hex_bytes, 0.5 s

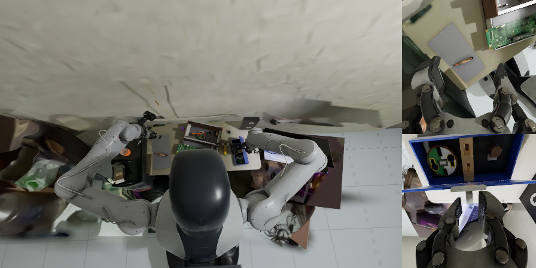R 286 1217 293, -1 100 1, -12 -1 99, 25. L -299 1074 349, 35 91 22, 85 -21 -48, 77. Camera 1280, -1 95 31, 100 2 0

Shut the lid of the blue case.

9677FC8C680768D7FCC7B8008008008008008005B7
